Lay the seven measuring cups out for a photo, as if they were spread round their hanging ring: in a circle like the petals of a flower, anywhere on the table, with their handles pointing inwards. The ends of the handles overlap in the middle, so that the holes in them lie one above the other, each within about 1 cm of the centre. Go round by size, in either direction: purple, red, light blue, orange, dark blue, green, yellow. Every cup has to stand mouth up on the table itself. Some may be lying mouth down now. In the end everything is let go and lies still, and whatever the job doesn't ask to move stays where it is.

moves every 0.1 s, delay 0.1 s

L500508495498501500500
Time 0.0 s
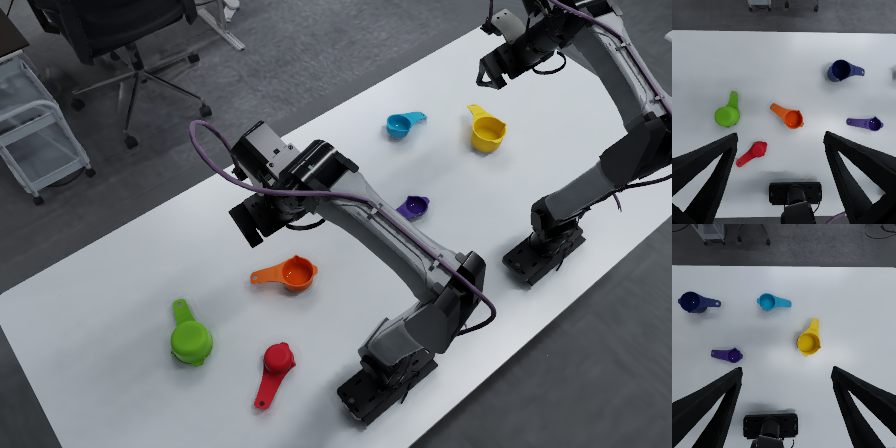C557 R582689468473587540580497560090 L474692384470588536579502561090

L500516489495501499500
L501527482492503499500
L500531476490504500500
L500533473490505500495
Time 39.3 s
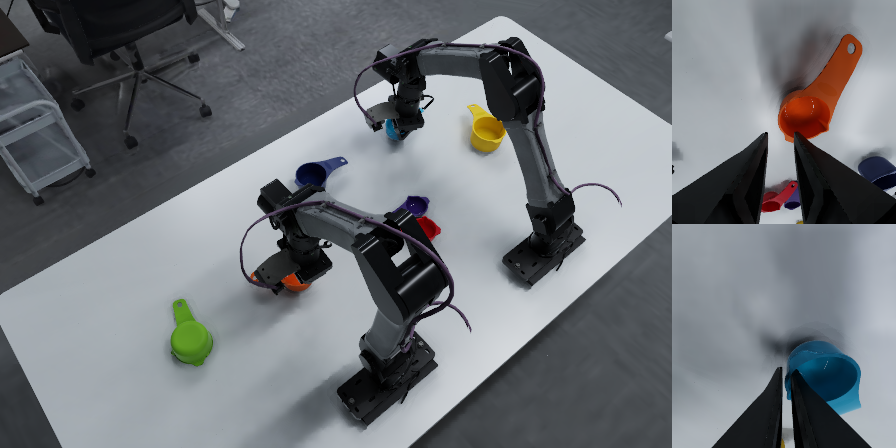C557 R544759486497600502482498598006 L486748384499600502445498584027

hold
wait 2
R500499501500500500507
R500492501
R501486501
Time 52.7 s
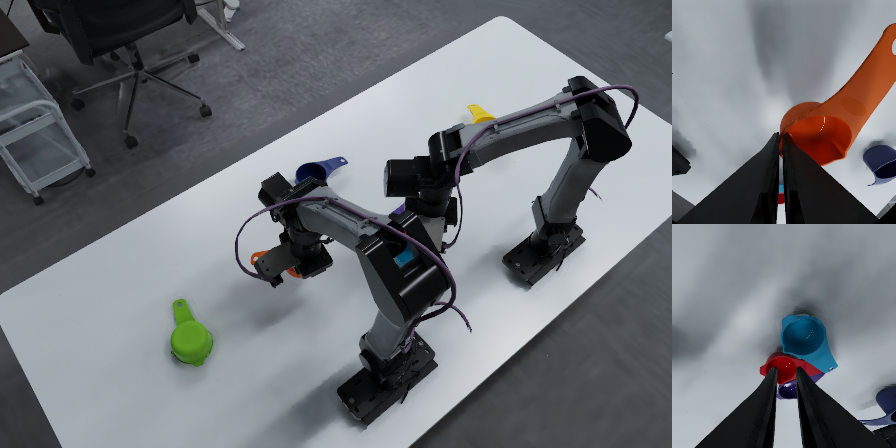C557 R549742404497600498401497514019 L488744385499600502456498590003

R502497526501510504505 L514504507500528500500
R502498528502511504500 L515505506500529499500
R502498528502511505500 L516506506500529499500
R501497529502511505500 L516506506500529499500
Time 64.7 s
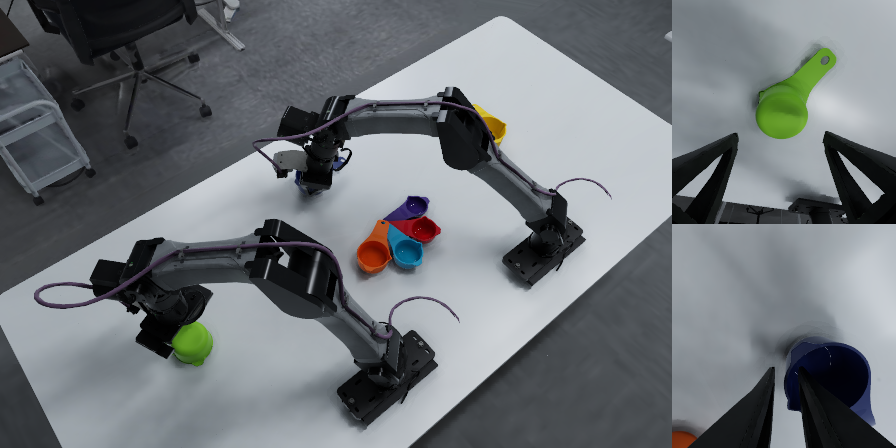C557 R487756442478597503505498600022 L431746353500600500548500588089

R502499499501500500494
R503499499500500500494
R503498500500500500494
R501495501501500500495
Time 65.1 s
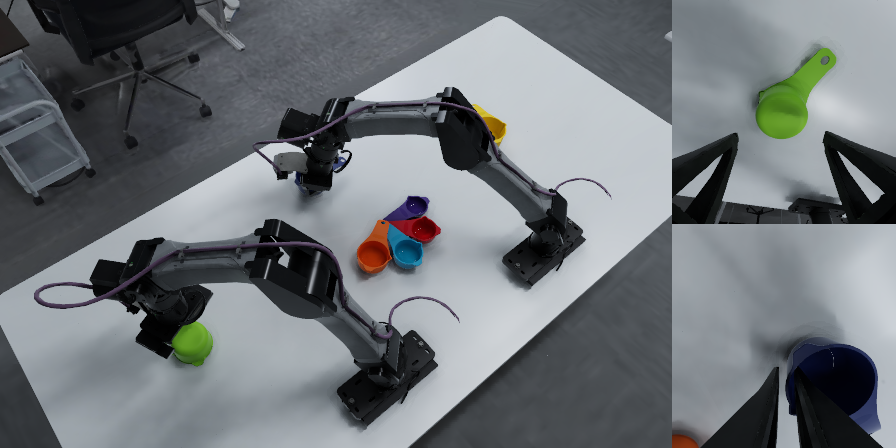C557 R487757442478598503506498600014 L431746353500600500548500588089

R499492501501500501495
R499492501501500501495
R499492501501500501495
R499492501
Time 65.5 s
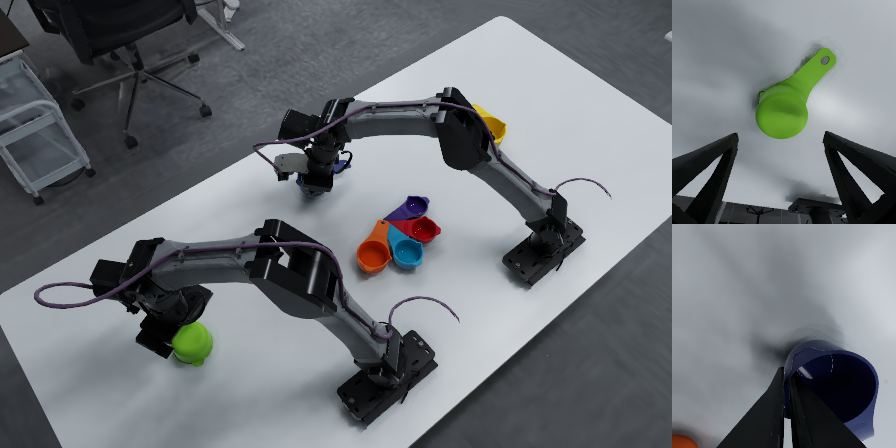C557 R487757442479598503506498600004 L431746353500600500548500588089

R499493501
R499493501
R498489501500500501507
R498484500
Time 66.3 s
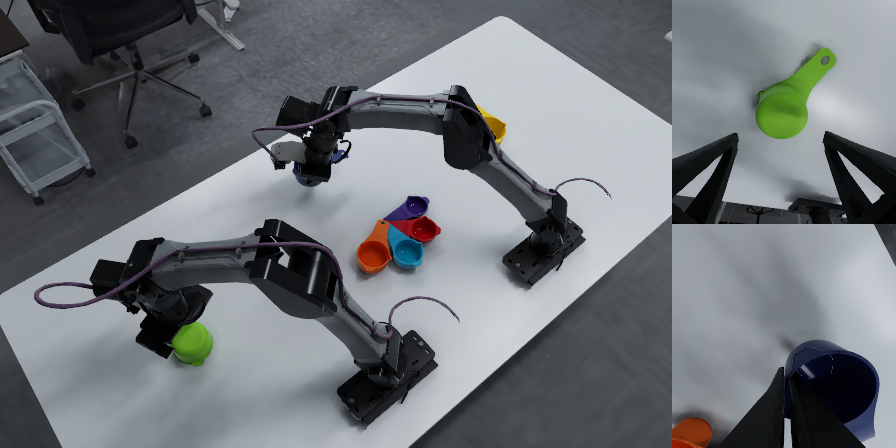C557 R485747442475597504506497600004 L431746353500600500548500588089

R508488498499500496500
R509503498499500495500
R509515498498500494500
R507515498499500495500
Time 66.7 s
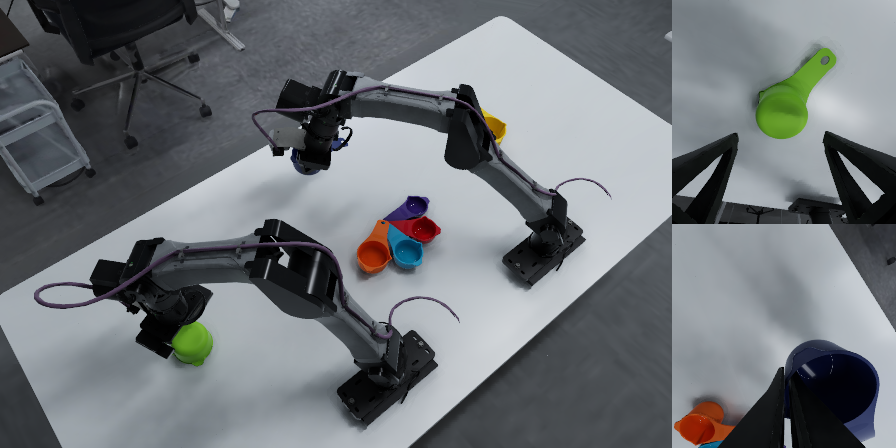C557 R485738442473596505506497600004 L431746353500600500548500588089

R505515499499500496500
R504515499499500496500
R503512499499500497500
R501509500
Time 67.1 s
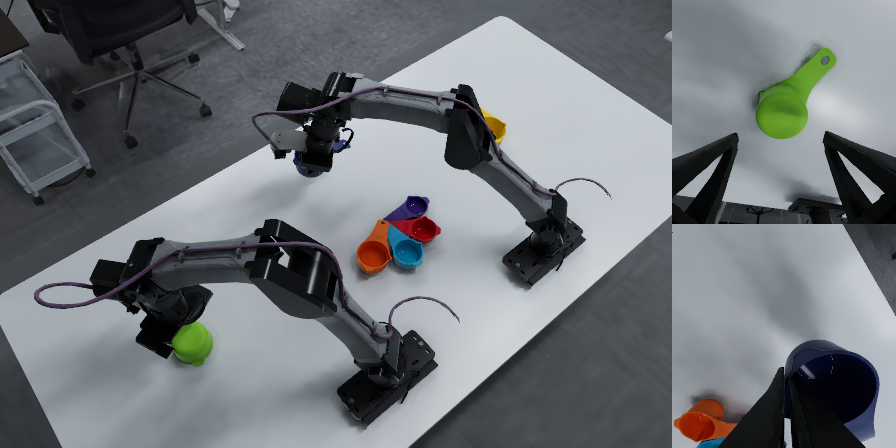C557 R486739442476597504506497600004 L431746353500600500548500588089

R501509500
R501508500
R501508500
R501508500
R501508500
R501507500
R500504500
hold
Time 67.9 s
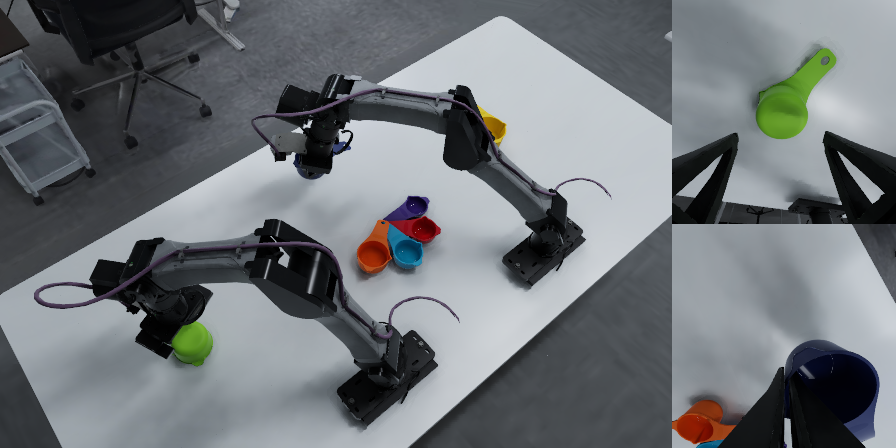C557 R487741442477597504506498600004 L431746353500600500548500588089

hold
R499497500
R499497500
R499497501
R499497500
R499497500
R499497500
R499497500
R499497500
R503500492500502500500
R508503483
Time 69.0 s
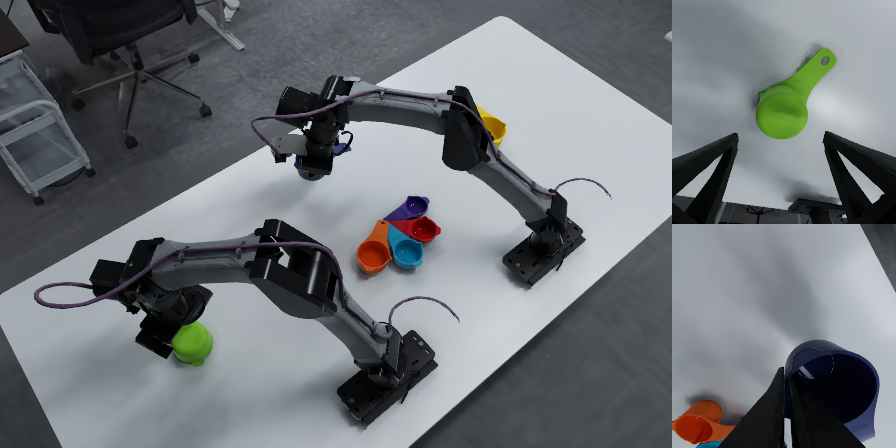C557 R487743442478598503506498600004 L431746353500600500548500588089

R514504471500504499500
R514496464500505502500
R510488463501507506500
R509488465501508507500
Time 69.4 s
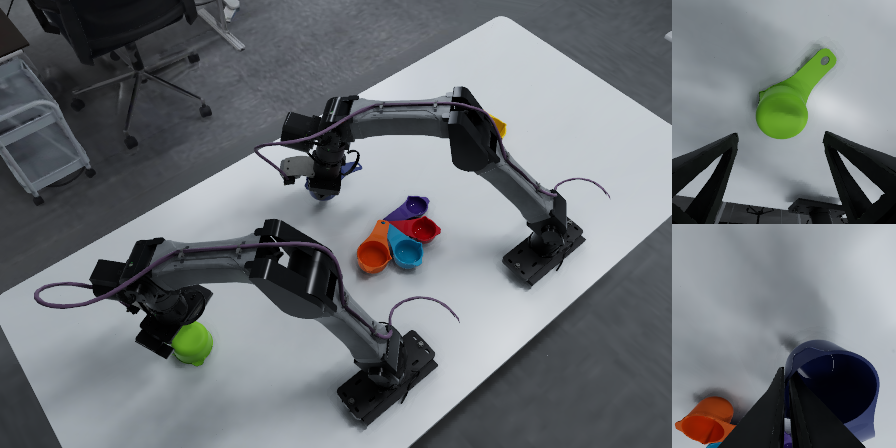C557 R494750431486599501508500600004 L431746353500600500548500588089

R509492467502509506500
R510496468502509505500
R505495480502508504500
R505494482501507504500
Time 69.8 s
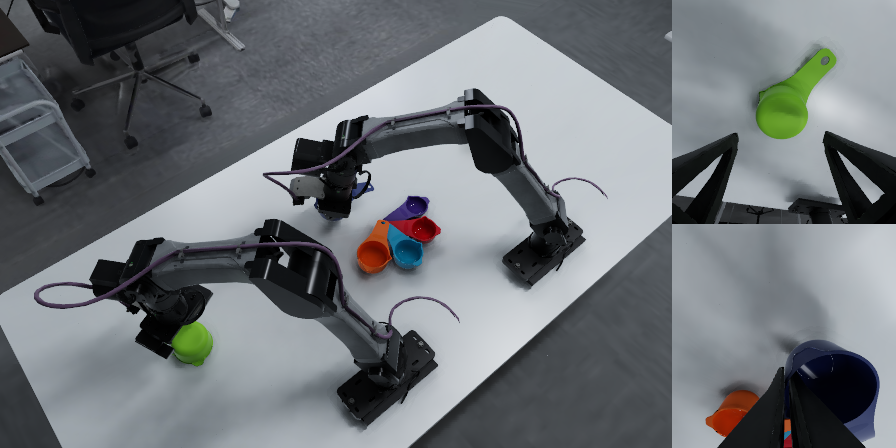C557 R499751419486599503513499599004 L431746353500600500548500588089

R504492485501507505500
R508494484501507504500
R505491488501505504500
R502490488501504504500
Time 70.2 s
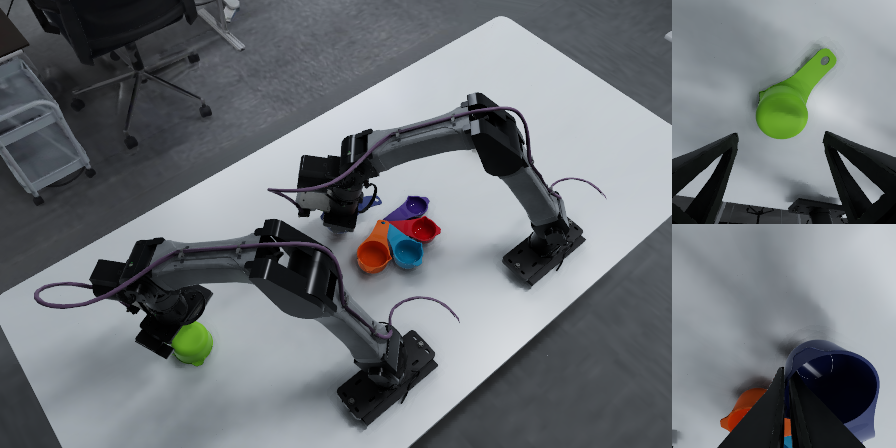C557 R502753412487599504518499598004 L431746353500600500548500588089

R502491491502504504500
R504492492502504503500
R504492492502503503500
R503491494501503503500
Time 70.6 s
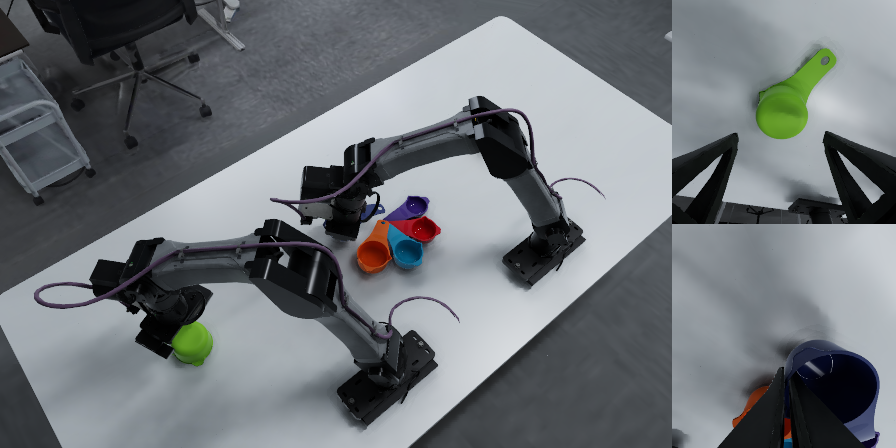C557 R503754408486599505520498598004 L431746353500600500548500588089

R503490495501503503500
R503490495501503503500
R503490494501503503500
R502490496501502503500
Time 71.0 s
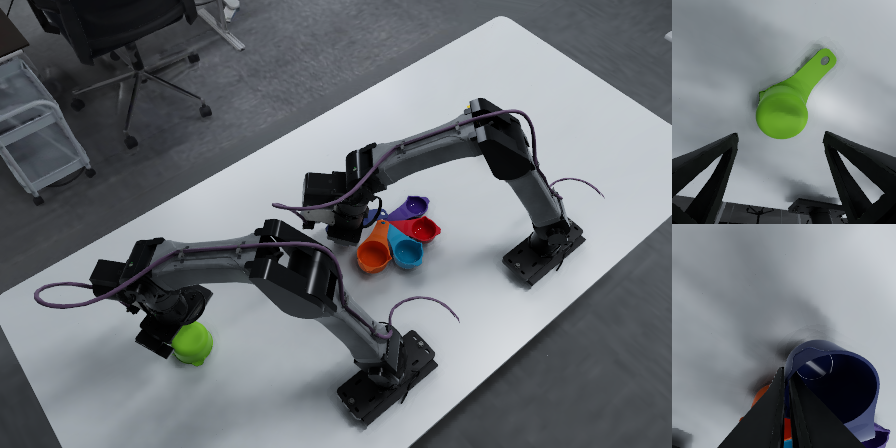C557 R504755406487599505522498597004 L431746353500600500548500588089

R501490499501501503500
R500490502502501503500
R500489502502501503500
R500489502501501503500
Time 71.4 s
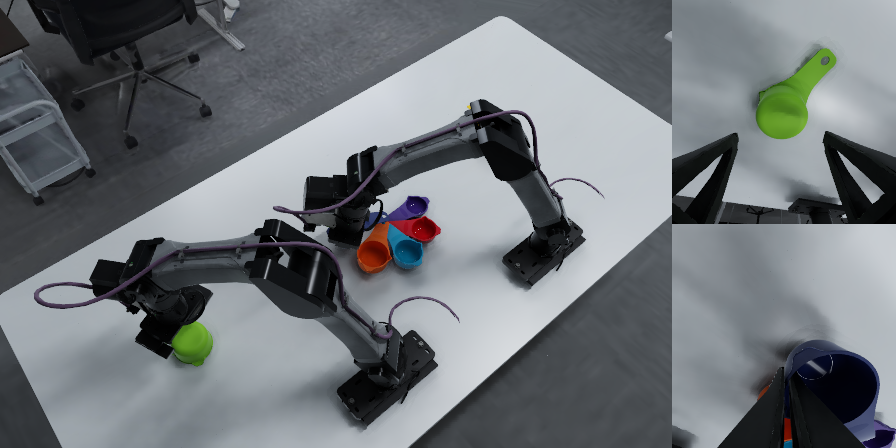C557 R504755405487599505523498597004 L431746353500600500548500588089

R500489502501501503500
R499490502
R499494501
hold
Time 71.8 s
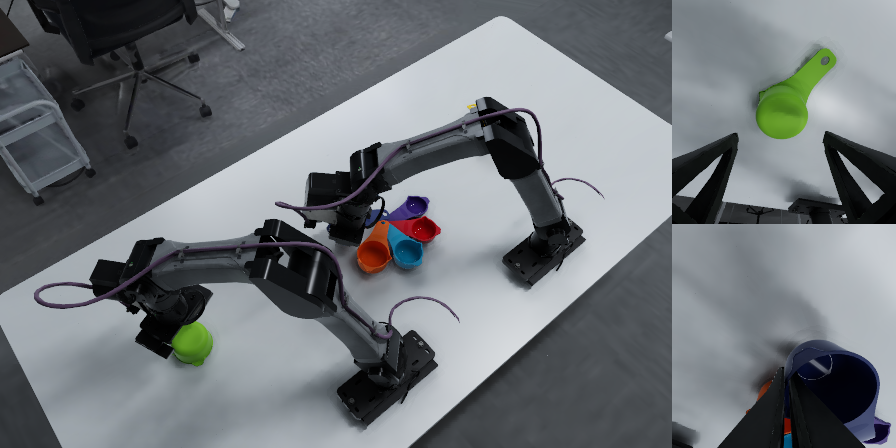C557 R504752405484599506524498597004 L431746353500600500548500588089

R501502500
R501502500
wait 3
R500507499499499500500 L500509500
R500513499498499500500 L500518500500500501500
R500516499 L501529500
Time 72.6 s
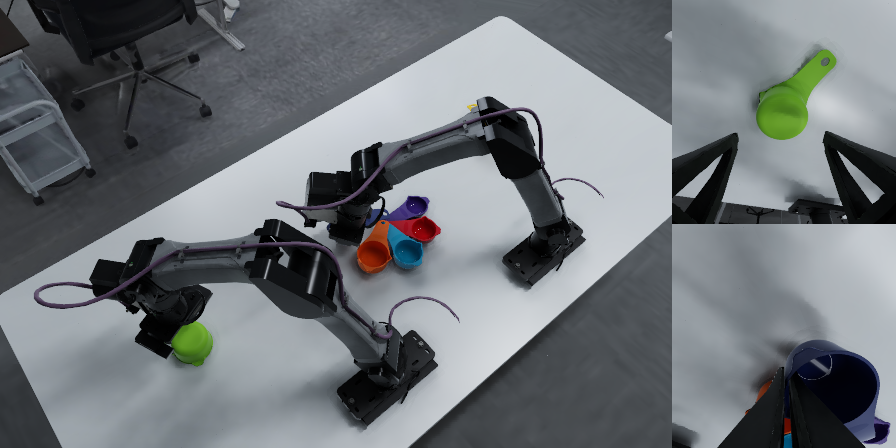C557 R504753405484598506524498597004 L430746353499600500548501588089

R498516499 L504537500
R497515499 L502531500
R498514499 L500522500
R499513499 L499512500
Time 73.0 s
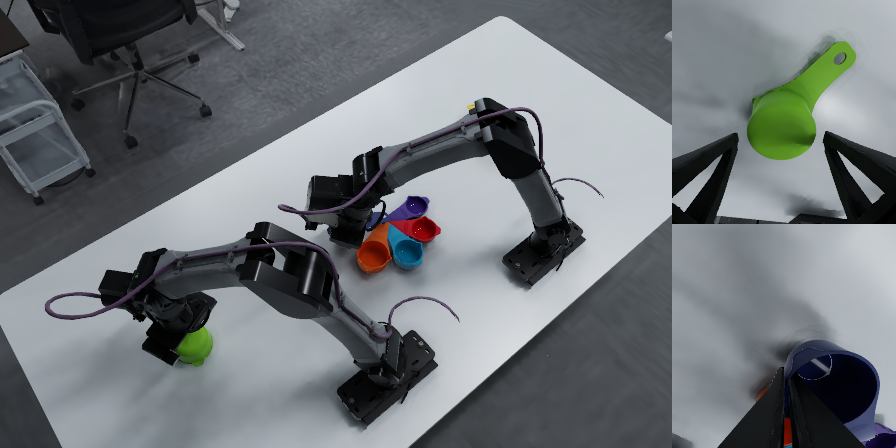C557 R504755405482598506524498597004 L431755353500600500548500588089

R500512499 L501508500
R500511499 L503507500500499499495
R501511499 L505507500500499498495
R502511499498499498500 L506506500500500498494
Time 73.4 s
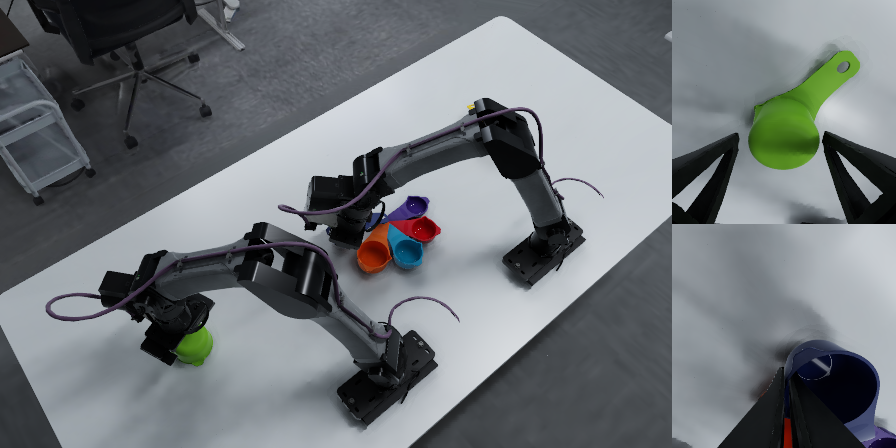C557 R504755405481598506524498597004 L429756354498600500548501588086

R502512499498499498500 L506505499500500498494
R502511499498499497500 L506505499500500498494
R501509499 L505504499500500498494
R501505499 L504503499500500499494
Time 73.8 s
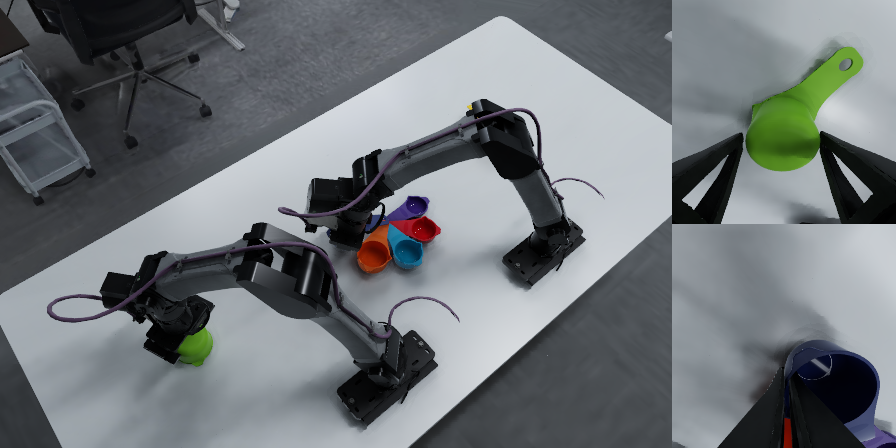C557 R504757405483598505524499597004 L430757353499600500548501588077

L502502500500500499494
L501501500500500500494
L501501500500500500495
L501501500500500500495
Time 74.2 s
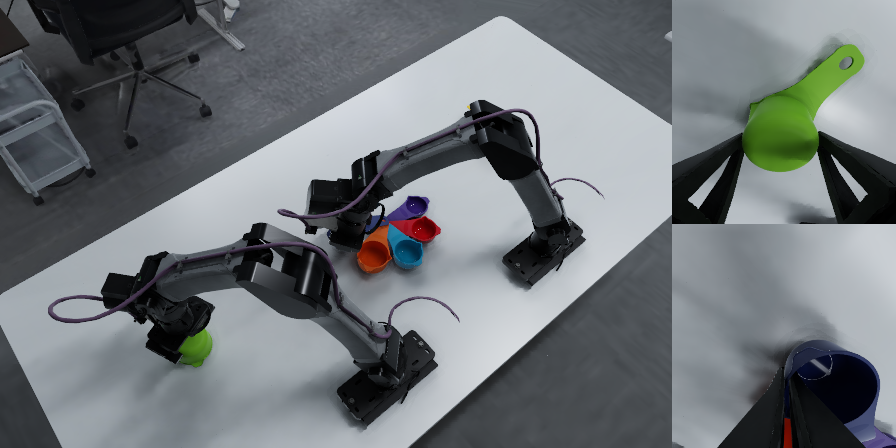C557 R504758405483598505523499597004 L430757353499600500548501588074

R500501500500500500515 L501494500500500500507
R500501500500500500515 L501488500
R500493501500500500510 L502477500
R499483502 L501465500
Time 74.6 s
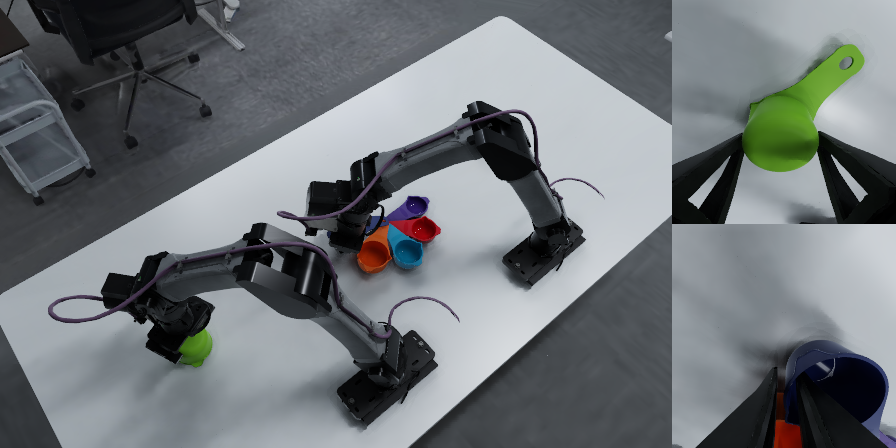C557 R505759404484599504523499597018 L430757353499600500548501588074

R498471502 L500457500
R498461502 L496450500
R499461502 L498459500
R502465502 L500468500
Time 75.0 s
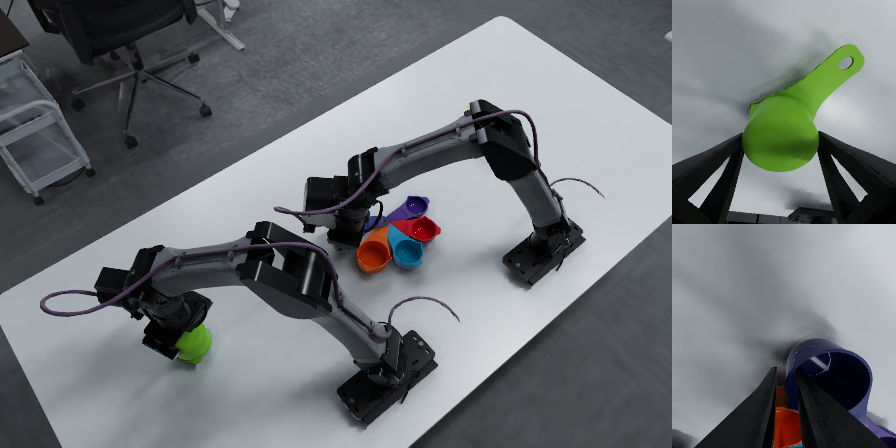C557 R504755404485599504523500597019 L431751353501600499548500588074

R503469502 L500476500
R502470502501501503500 L498479500
R500468502501501504500 L496479501500500504500
R498467502501501505500 L495479501500500504500
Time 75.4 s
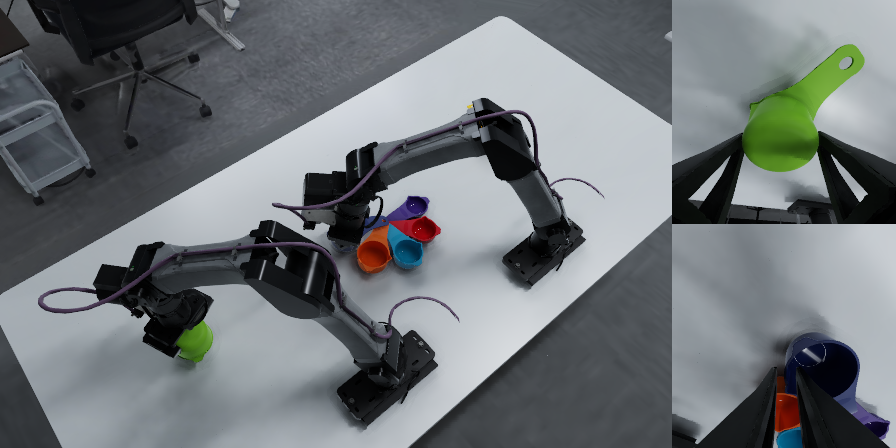C557 R505752404488599504523499597019 L432749353503600499548499588074

R498466502501501505500 L495481501500500504500
R498469502501501505500 L497487501500500503500
R499473502501501505500 L500494500
R499476502501501505500
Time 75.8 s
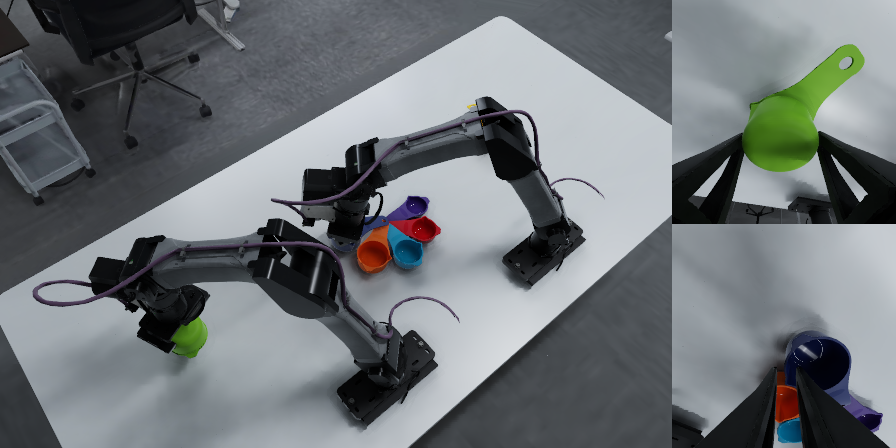C557 R504749404488599504523499597019 L430744353499600500548501588074

R499477502501501505500 L500502500
R498477502501501505500 L499502500
R498477502501501506500 L499502500
R498479501501501505500 L499502500
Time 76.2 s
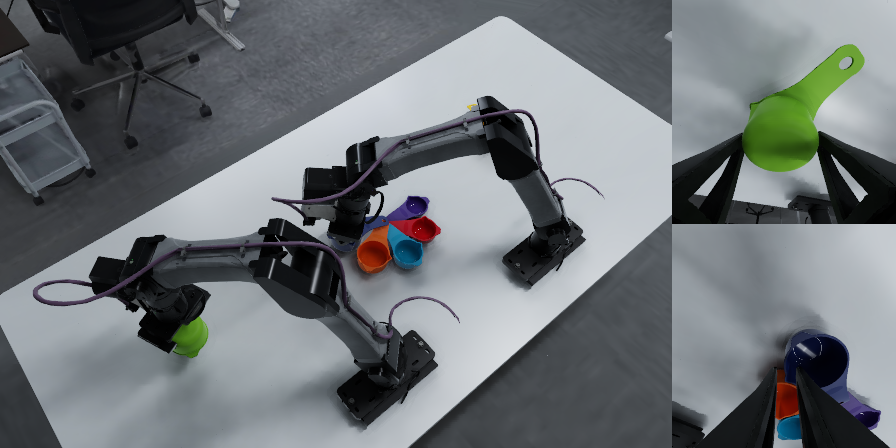C557 R505748404487599504523499597019 L431743353499600500548501588074

R498486501501501504500 L499502500
R500496501 L499502500
R500503501 L499502500
R500504501 L499502500
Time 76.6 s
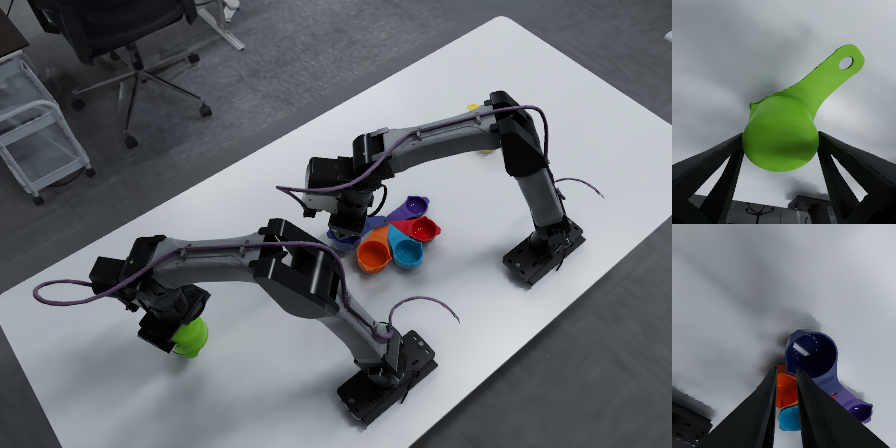C557 R504742404482598504523500597019 L431743353499600500548501588074

R500504501 L499502500
R501504501 L499502500
R500504500 L499502500
R500504500 L499502500
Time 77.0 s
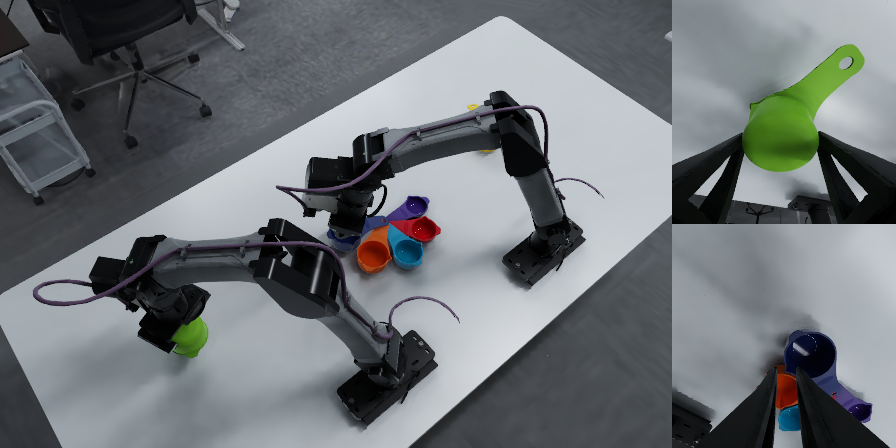C557 R504742405482598505523500597019 L431743353499600500548501588074

R500504500
R500504500
R500504500
R503504499494502498500 L499498509504500503500
R505503499489504498500 L500494518507500506500
R506502498485506497500 L502488529511501511500
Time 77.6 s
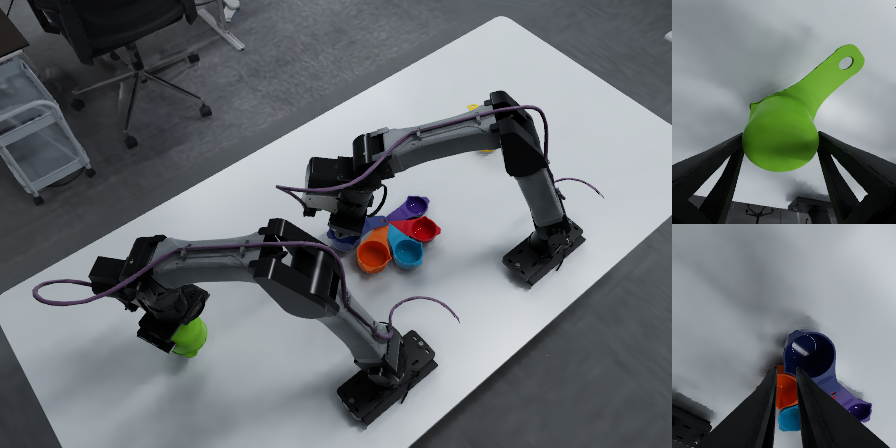C557 R504742405482598504524500597019 L430744354498600500548501588074

R508501498482507496500 L506481539516502514500
R510500495480507496500 L507472546519503517500
R510498492479506496500 L504468548521504519500
R510497491478506497505 L506470547522504518500
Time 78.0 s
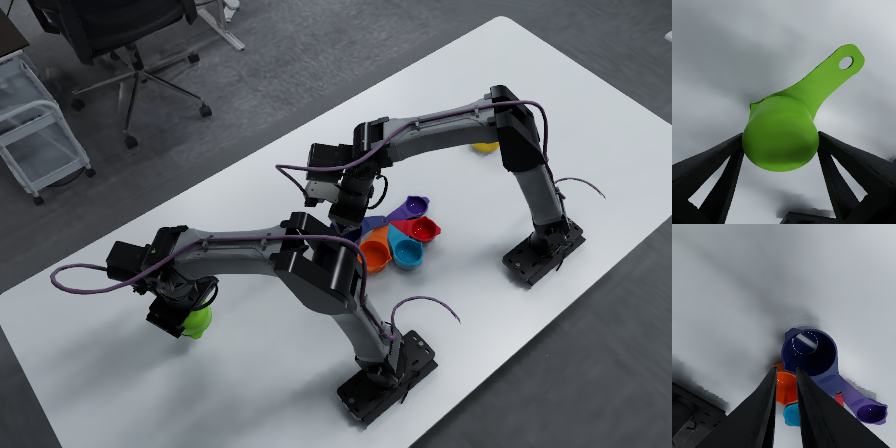C557 R505742407483598492532514594019 L433740363487598512550495587074

R511495490478506497505 L508472547523505517500
R511492490477507497500 L511471546523506515500
R510488490477507498500 L512469546523507516500
R508485490477507499500 L515467544524508516500
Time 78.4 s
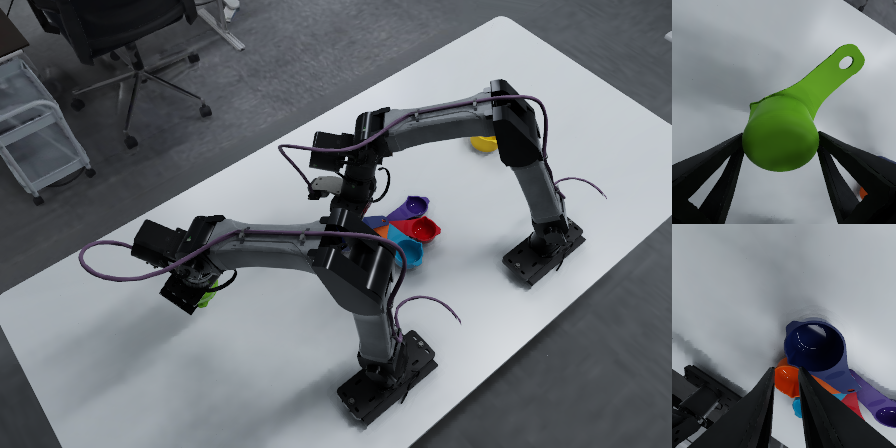C557 R506742407484596475540529587023 L437733375475592531555487583074

R509483490477506499500 L518467543524509515500
R508480490477506500500 L520465541524510515500
R508477491477507500500 L522465540524511515500
R507475491477507500505 L525465538524512514500
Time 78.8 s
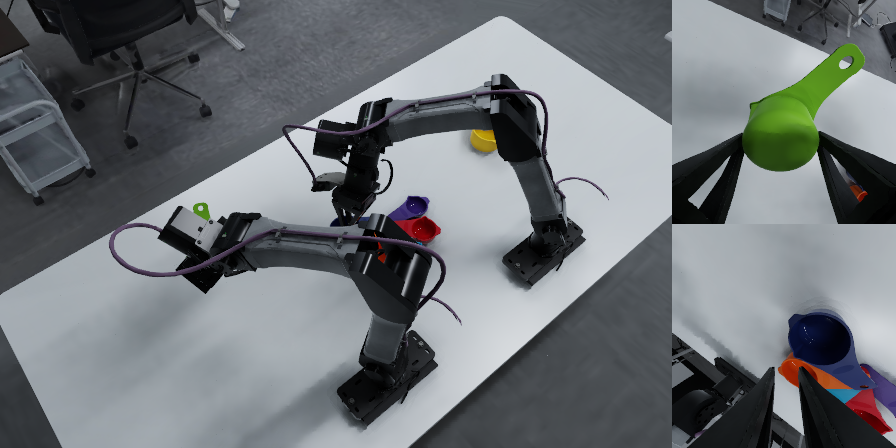C557 R508740407482590459547544576023 L444725386468580551563478575074

R507472491477507501505 L528465536523513514500
R506470492477507502500 L530465534523513513500
R506468492477507502500 L533465532523514513500
R506467494477507503500 L535465529523515513500
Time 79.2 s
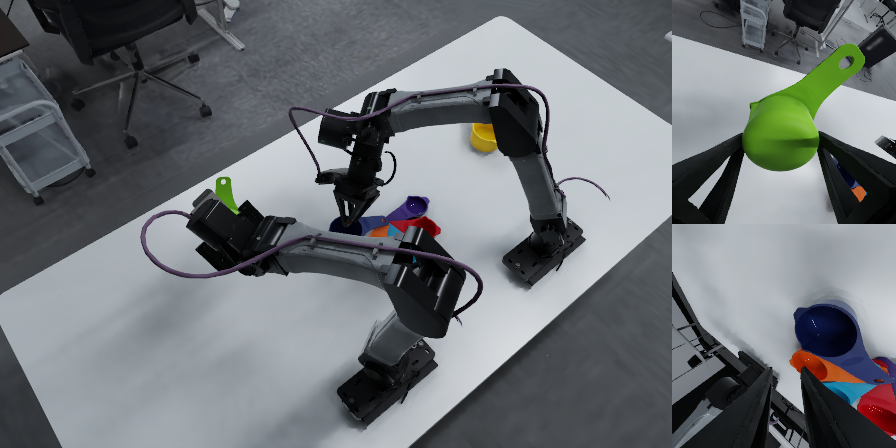C557 R508736408478581446554556563028 L453717395467565568573471563074

R506466494477507503500 L537466527523516513500
R506465495477506503500 L540467524522517513500
R505463496476506504500 L542468522521517513500
R505462497476507504500 L544469519521518513500
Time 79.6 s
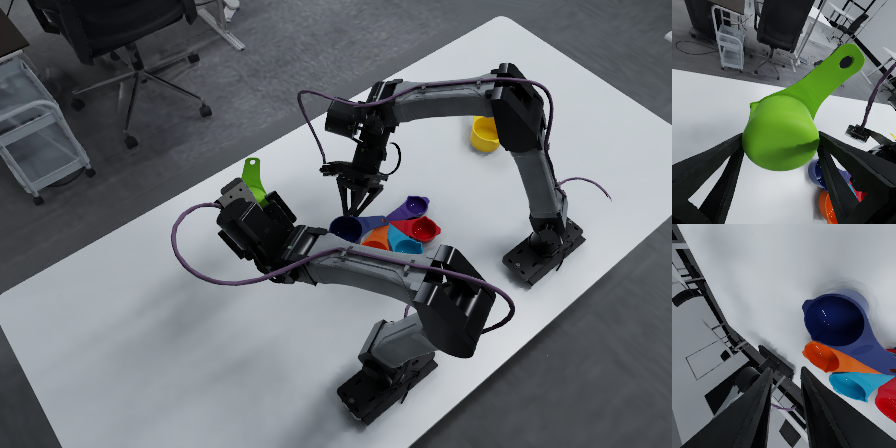C557 R509731409472570434558567547028 L465710401472549583582468547074

R505461498476507505500 L545470516521518513500
R505459498476507505500 L547473512520519512500
R505458499476507505500 L549474510519519512500
R505457501476507506500 L551476507519520513500
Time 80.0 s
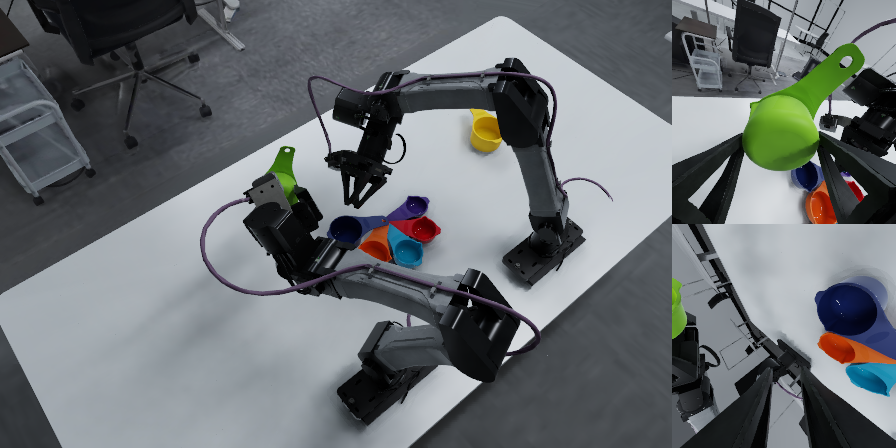C557 R509725411465557425560575528028 L478705404482532593590468529074

R505457502476506506500 L552478504518520513500
R505464500482504505500 L537483502514515510500
R505466498483504505500 L534484501513515509500
R504467496484503505500 L532488500512514509500
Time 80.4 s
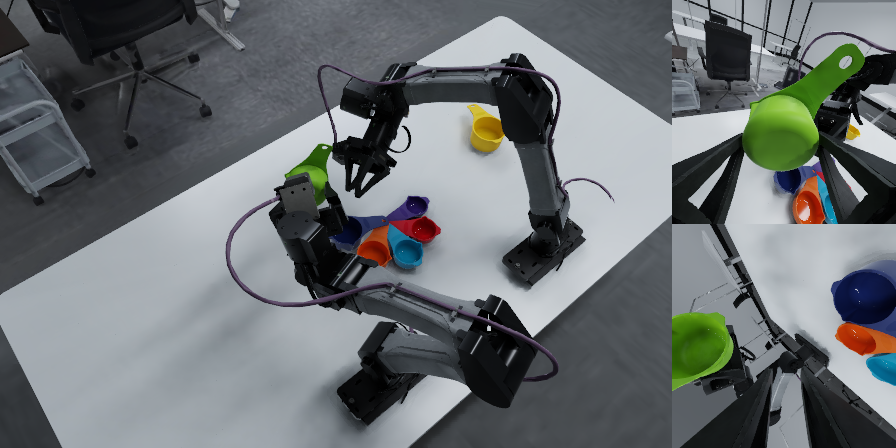C557 R509718414458543420560579512028 L491701405495518598596472510074

R504466497484504506500 L535491498511514509500
R503470498488503506500 L528491498509511508500
R503473497489502506500 L524491497508510508500
R502474496491501506500 L521494497507509507500
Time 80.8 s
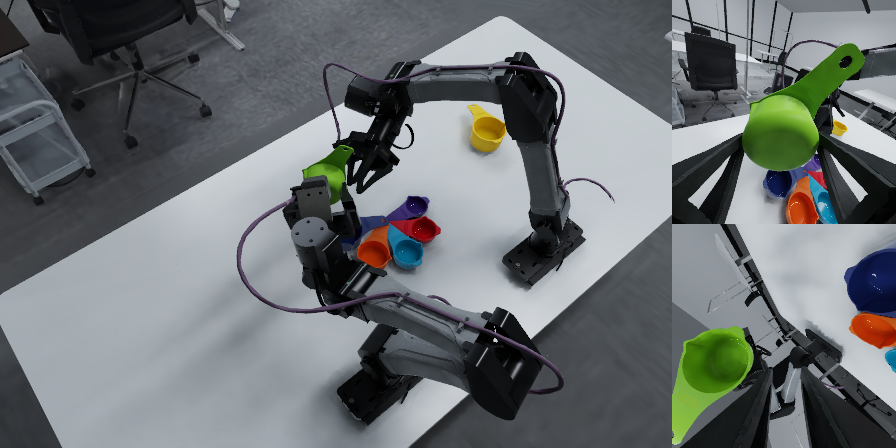C557 R510714414455535418560580501028 L498699404504510599597476499074

R503476495491501506500 L522497497506508506500
R504477495492502506500 L520497497506508506500
R504477495492502506500 L518497497506507506500
R502477496493501506500 L516498497505507505500
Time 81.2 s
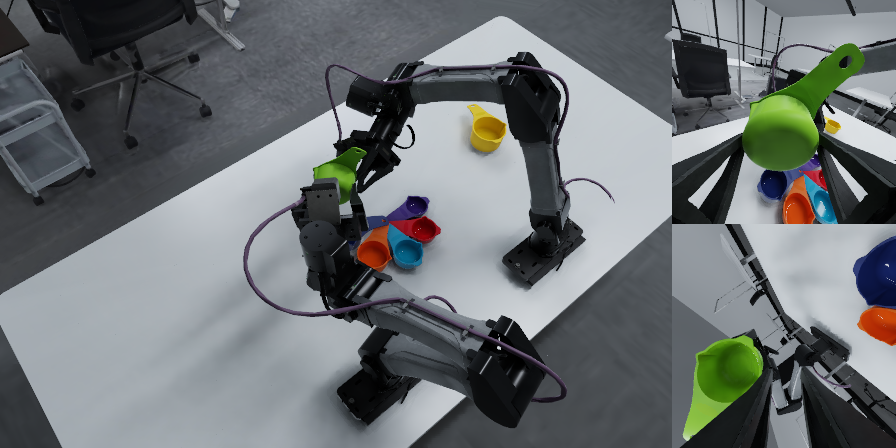C557 R510713413453531417559580496028 L503698403509506599598479493074

R501477497493501506500 L517498497505507505500
R502479497493500506500 L518497497505507505500
R503480496494500506500 L515498497505506505500
R503480496495500506500 L511499498504504504500
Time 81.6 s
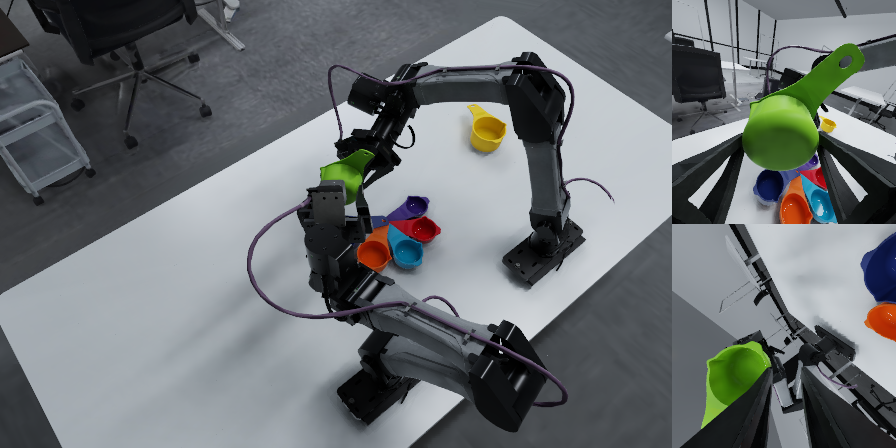C557 R510711413452528417559581493028 L506698403513504599598481488074

R504481497496500506500 L508499498503503504500
R503482497496499506500 L507499498503503504500
R503483497496499505500 L507500499503503503500
R504483497496499505500 L506500499503502503500
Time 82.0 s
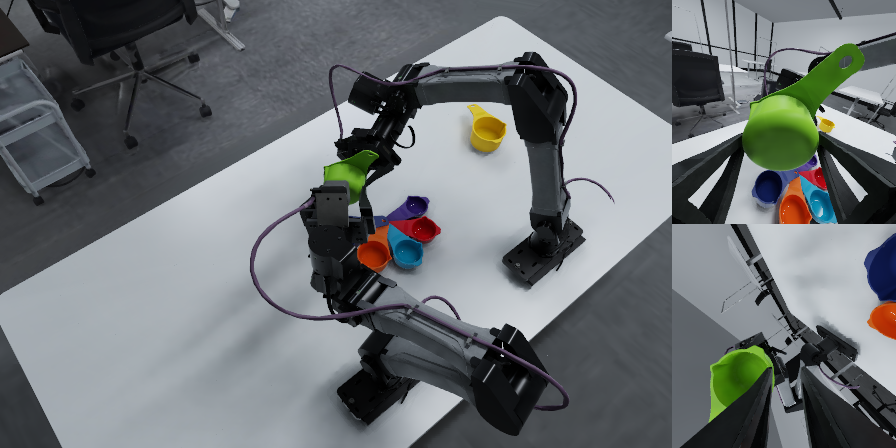C557 R510711413451527417558581492028 L507697402514502599598483486074

R504485497497499505500 L505499499502502503500
R503488498498499504500 L503498499
R502495499 L502499499
hold
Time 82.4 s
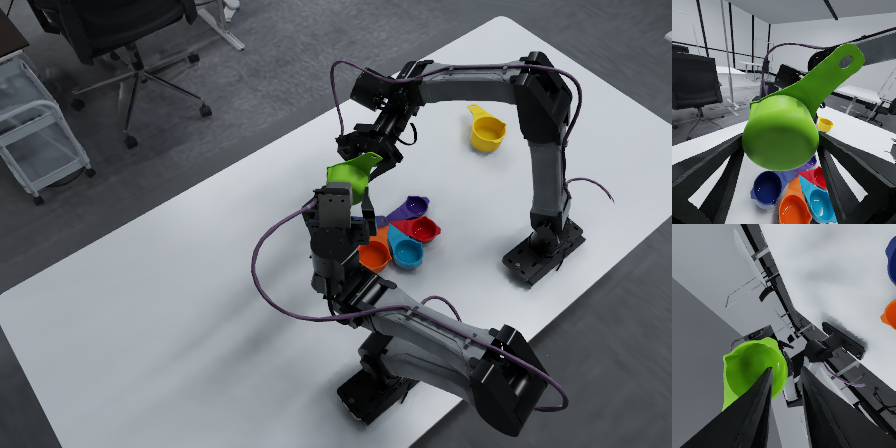C557 R510706412450523416554583490028 L508697402516501599598485484074

R500503501
R500503501
R499503500 L499502500
R499503500 L499502500
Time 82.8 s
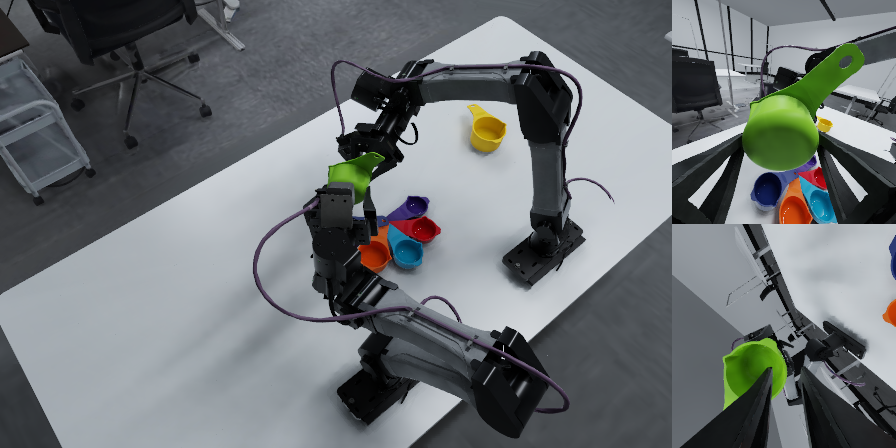C557 R511706412450522416554584490028 L509697402517500599598486484074

R499503500 L499502500
R499503500
R499503500
R499503501
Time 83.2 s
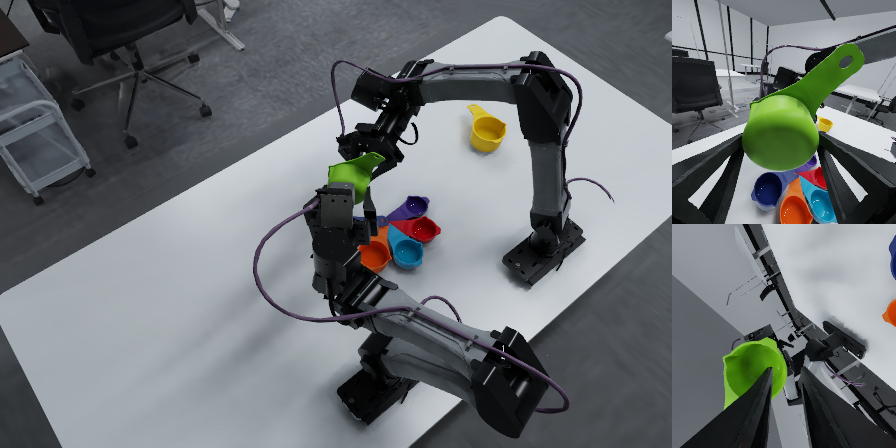C557 R511706412450522416554584490028 L509697402517500599598487484074

R499503501
R499500494501502501500
R500499489502504502500
R500495487503505503500
R496486488505503506500
R492485491505502506500
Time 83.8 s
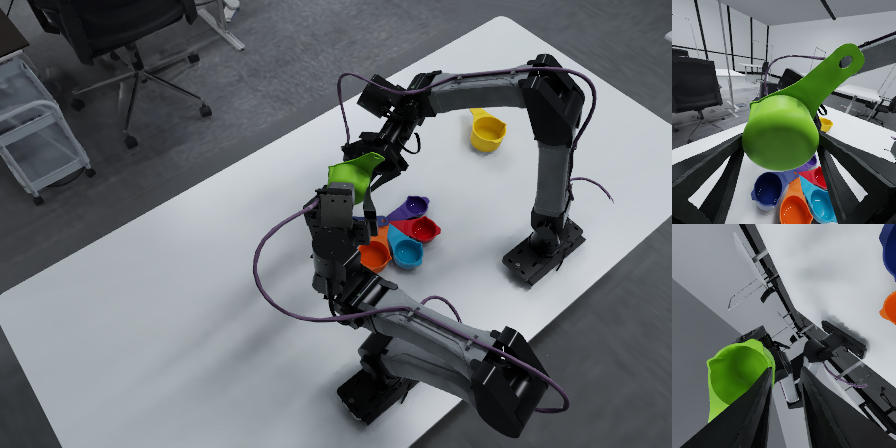C557 R513708409449522417555583488028 L509697402517501599598486484074

R492492492503502504500
R495497493503502501500
R496496493503502501500
R496492492503502503500
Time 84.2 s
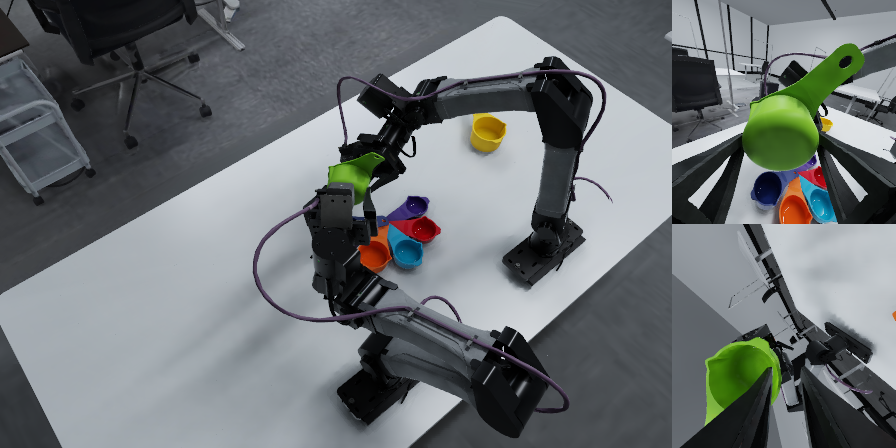C557 R511707407448522418553584488028 L509697402517501599598486484074

R498492493503502503500
R498493494503501502500
R497492497503501503500
R497493498503501502495
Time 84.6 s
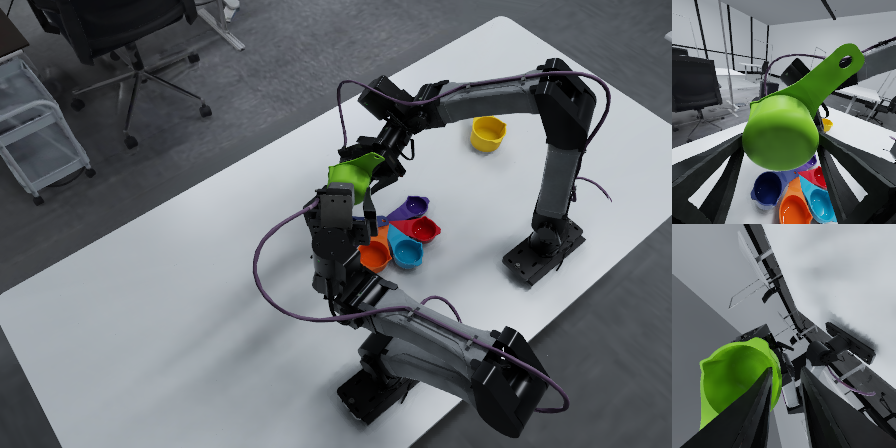C557 R511707405447521418553584488028 L509697402517501599598486484074

R498493498503501503495
R498493498503501502494
R498493498503501502494
R499495499502501502494
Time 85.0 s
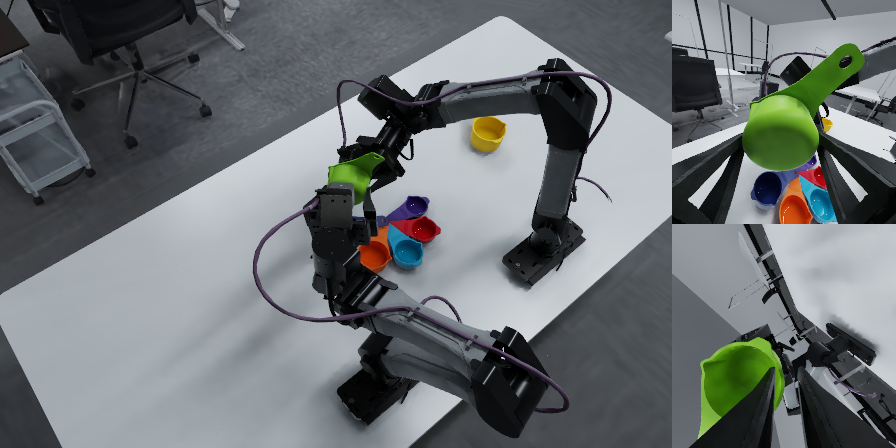C557 R510706405447522418552584489021 L509697402517501599598486484074

R499497500501501501494
R499500501501501501494
R500502500500500500494
R501502500500500499495
